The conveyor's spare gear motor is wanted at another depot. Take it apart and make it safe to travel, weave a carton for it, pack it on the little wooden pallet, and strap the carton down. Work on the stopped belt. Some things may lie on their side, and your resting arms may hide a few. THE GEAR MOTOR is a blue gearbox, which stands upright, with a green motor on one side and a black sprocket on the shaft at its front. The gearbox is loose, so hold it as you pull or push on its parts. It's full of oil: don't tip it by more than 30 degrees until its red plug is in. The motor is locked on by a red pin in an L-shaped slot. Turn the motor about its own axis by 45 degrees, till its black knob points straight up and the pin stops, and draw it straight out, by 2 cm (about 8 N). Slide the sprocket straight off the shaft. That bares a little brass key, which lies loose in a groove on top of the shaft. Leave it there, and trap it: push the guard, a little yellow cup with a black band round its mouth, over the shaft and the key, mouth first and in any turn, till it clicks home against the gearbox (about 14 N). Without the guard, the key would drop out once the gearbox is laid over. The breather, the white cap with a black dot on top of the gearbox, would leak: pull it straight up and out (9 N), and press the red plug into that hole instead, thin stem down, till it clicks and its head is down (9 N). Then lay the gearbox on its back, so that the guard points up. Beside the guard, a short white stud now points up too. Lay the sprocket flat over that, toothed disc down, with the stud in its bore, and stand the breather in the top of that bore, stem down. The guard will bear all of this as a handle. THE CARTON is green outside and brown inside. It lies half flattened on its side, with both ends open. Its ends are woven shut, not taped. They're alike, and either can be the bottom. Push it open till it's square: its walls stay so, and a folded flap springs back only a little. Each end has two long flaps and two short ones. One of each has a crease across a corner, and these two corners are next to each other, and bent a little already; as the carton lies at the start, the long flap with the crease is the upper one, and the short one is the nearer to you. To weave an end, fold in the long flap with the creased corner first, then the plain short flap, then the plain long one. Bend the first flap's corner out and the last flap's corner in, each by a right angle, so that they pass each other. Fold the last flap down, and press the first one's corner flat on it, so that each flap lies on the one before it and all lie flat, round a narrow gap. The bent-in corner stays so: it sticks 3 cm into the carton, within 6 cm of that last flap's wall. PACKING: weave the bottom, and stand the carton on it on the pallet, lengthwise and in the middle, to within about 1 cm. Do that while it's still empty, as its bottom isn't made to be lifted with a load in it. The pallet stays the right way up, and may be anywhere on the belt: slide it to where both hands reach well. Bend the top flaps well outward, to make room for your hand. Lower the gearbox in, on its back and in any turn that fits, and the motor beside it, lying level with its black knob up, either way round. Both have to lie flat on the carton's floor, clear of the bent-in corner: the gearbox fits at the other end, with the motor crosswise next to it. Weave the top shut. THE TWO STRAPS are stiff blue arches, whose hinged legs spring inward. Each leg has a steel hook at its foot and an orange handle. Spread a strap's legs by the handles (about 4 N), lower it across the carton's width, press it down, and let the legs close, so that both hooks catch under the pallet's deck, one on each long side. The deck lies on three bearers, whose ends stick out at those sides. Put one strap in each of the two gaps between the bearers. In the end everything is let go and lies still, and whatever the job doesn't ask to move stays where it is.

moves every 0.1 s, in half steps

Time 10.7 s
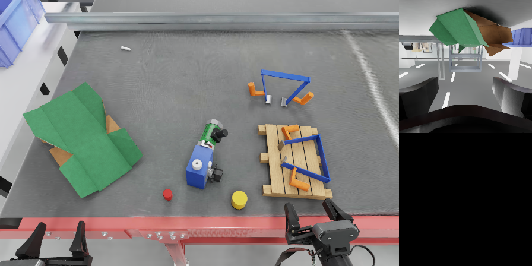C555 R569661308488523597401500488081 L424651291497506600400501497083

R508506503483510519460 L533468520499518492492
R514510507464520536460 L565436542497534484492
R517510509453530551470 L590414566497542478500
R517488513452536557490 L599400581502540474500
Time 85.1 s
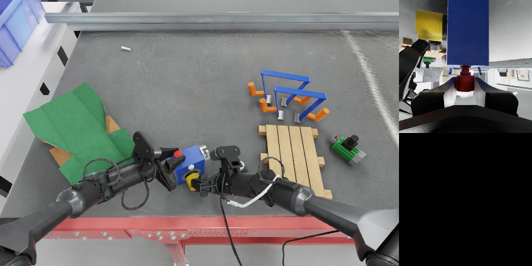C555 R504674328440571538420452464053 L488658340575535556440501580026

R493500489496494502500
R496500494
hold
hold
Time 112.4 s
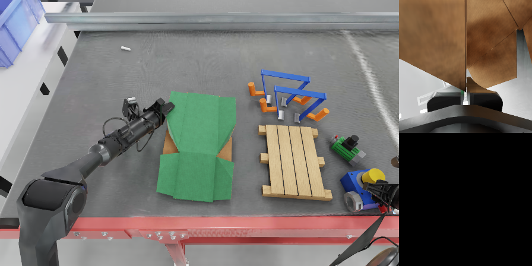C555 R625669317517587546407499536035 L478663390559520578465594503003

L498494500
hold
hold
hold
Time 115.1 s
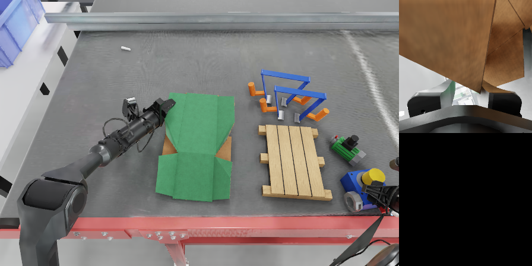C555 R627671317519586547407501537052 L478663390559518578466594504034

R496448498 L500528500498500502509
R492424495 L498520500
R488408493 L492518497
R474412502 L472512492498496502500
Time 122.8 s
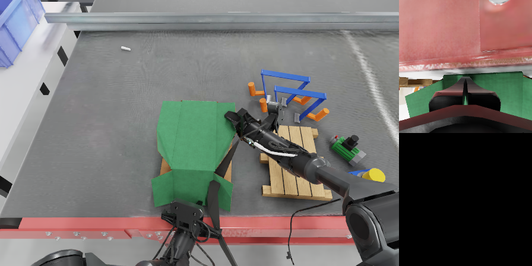C555 R521653370438524575466406502003 L501685315529547583406500533000

R488504445
R489506457
R492508471
R495508478
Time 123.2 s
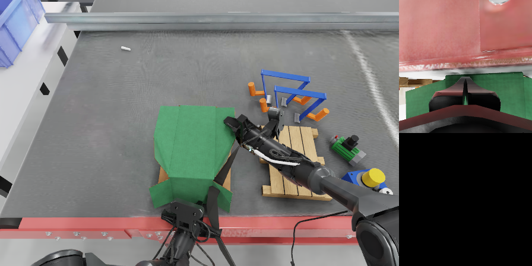C555 R520651363438524574466406502003 L501685315529547583406500533000

R495510484
R497510488
R497510492
R497510492
R497510492
R497510492
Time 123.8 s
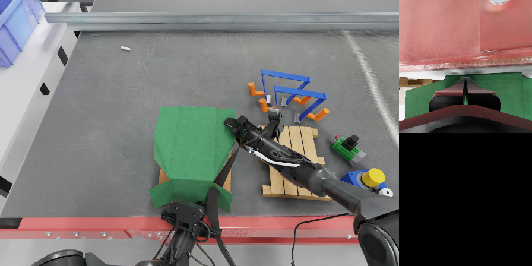C555 R520651362438524574465406502003 L501685315529547583406500533000

R495510492
R494510494
R496508496
R496508496
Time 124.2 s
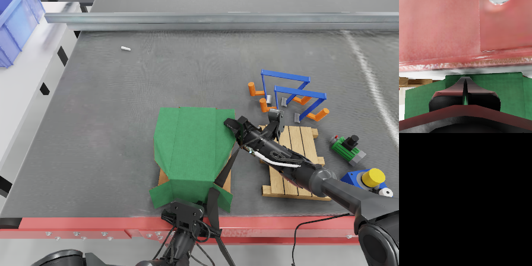C555 R520651362437524574466406502003 L501685315529547583406500533000

R496508496
R498506498
R498506500
R498506500
R498504500
R498504500
R500504500
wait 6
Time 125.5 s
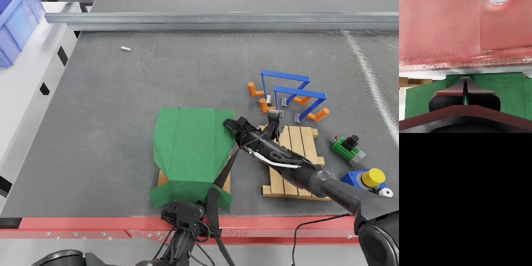C555 R520651361437524574466406502003 L501685315529547583405500533000

R515504511500496500498 L495494486
R529504522500492500498 L490486471
R540502531500488498498 L484482463
R550500537500488498498 L483488455
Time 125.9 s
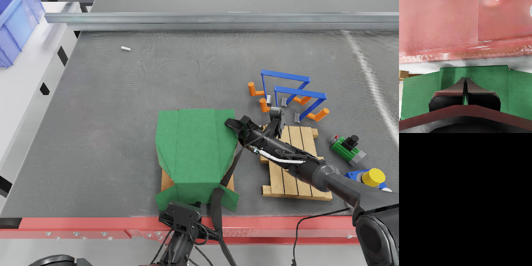C555 R521651362432524569467406499003 L500682313529545584405502531000

R550506535500494496498 L482490463502520502500
R548512533502498494498 L482486475508536501500
R552514527502504500498 L485482485510550497500
R558516526500508506498 L491482489512556495500
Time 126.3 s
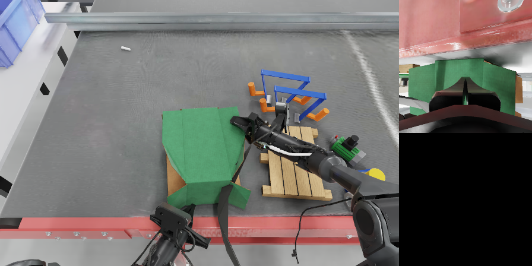C555 R524651364426522563469405496003 L497677310541540582410501544000

R565518522499510510498 L495484488510558495500
R565520520499510512498 L495486486510556495500
R553512518499510508498 L497486486508550495500
R543504517502510504498 L497484488508544495500
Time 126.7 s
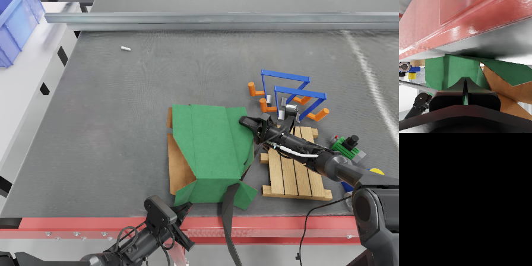C555 R531653365424517563477403497003 L495674310565533568427500569000

R531500514502510498498 L499492490504528496500
R527500514500510498498 L499500492500514498500
R525500514500510498498 L498504496
R525500514502510498498 L494506500
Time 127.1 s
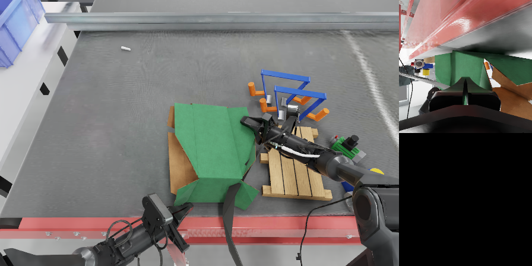C555 R532653366424516563477403498003 L496672308575530560438500578000

R523500514502510498498 L494508502
R523500514502508498498 L494508502
R519500513502508498498 L494508502
R515498511502506498498 L496506502
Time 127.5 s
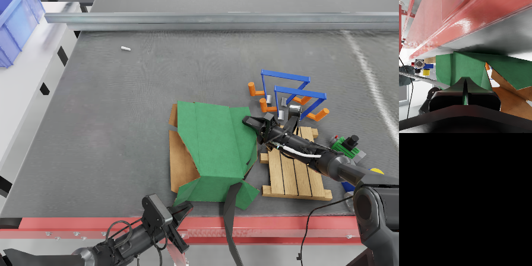C555 R533653366425517564477403498003 L495672308575530559438500578000

R509498509 L496504502
R508498507 L498504504
R506498506 L498504502
R504498504
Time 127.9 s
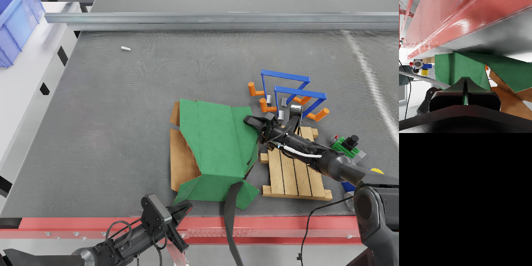C555 R534654367426517565476403498003 L495672308574530560437501577000

R500496502
hold
hold
hold
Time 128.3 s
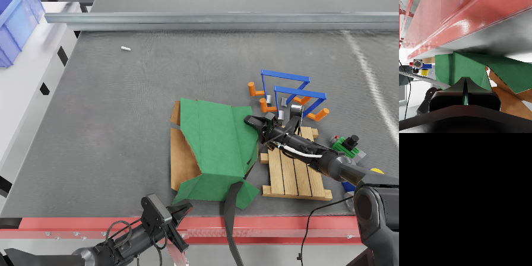C555 R535654367426517566475403498003 L495672308574530560437501577000

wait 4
L496484496
L491468491
L478464503
L469472514
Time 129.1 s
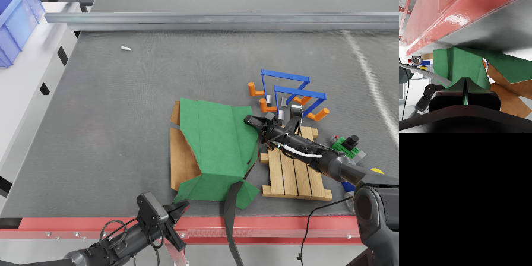C555 R535654367426517566475403498003 L493669308573530561436501576000

L466484530
L465488540
L475488550504504502500
L484492557
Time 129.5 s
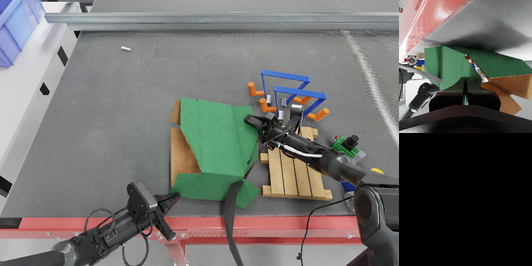C555 R535654367427517566475403498003 L487667315574531560436501577000

L493486514
L498476468500504502500
L502448464
L506432474500506502500
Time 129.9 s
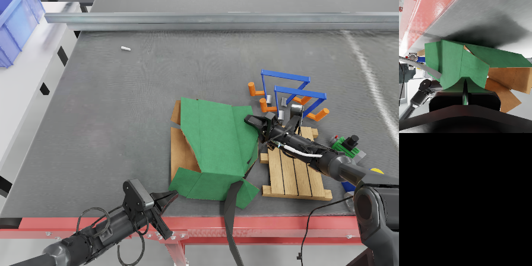C555 R535654367427517566475403498003 L486663314574530560437501578000

L506424496500506504500
L505418512500506504500
L502420530500504504500
L499424542500502504500
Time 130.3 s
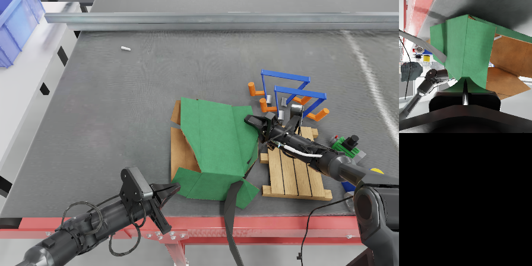C555 R535654367427517566475403498003 L489649314579530554443501582000

L497452548
L493478550
L491500548500494504500
L491508546500494502500
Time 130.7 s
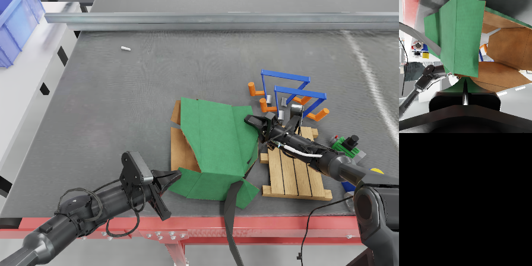C555 R535654367427517566475403498003 L489645319580530553445500583000

L493508544500492502500
L495506544502492502500
L497508542502492502500
L499510540502492500500
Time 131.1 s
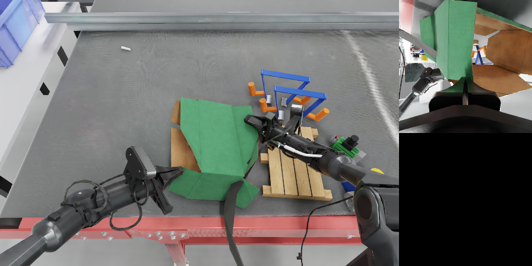C555 R535654367427517566475403498003 L490648323580531551446500584000

L502512536502492500500
L502514534502490500500
L502514530502490500500
L504514526502490500500
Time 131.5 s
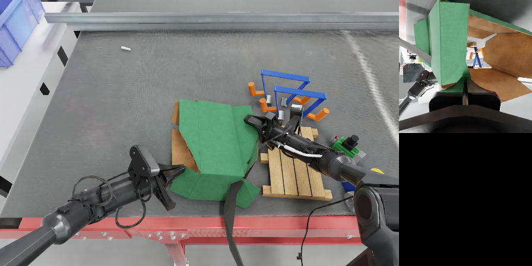C555 R535653367426517566476403498003 L491651326579531552445500583000

L505510516502492500500
L503506510502494500500
L487478519
L472456530502496498500
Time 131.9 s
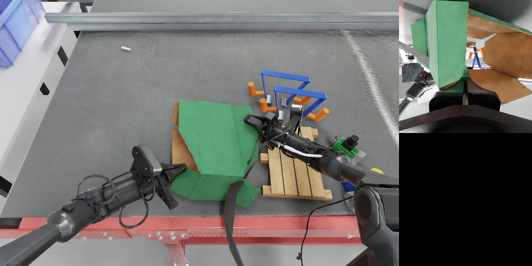C555 R535653367426517566476403498003 L491651327579530553445500583000

L484438523504502494500
L501426512509506489500
L510418503513508485500
L506414502513508485500
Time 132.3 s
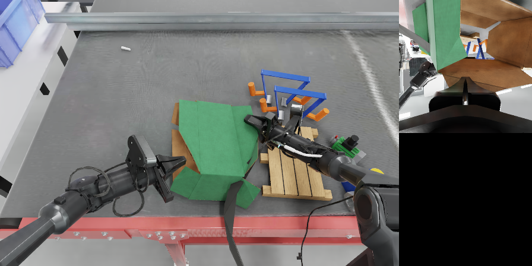C555 R535653367426517566476403498003 L492643328585524547451501587000

L511424511513504487500
L521438519511502489500
L530456526509496493500
L542474529504496494500
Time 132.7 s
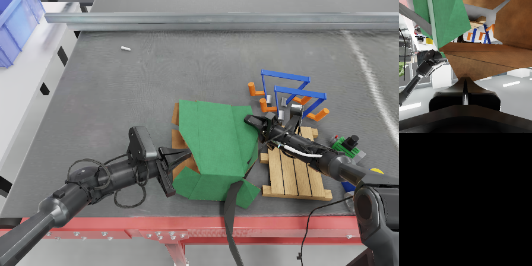C555 R535653367426517566476403498003 L495636328588518544456499590000

L542490533500492496500
L538498537500490498500
L522502530500490498500
L509502523500490500500
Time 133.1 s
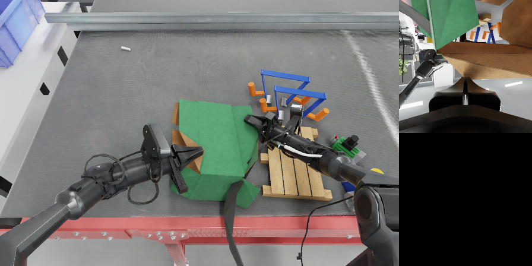C555 R535653367426517566476403498003 L502637330589517542458500591000

L489480507500490500500
L478458495500490500500
L478460497500490500500
L480466505502488500500
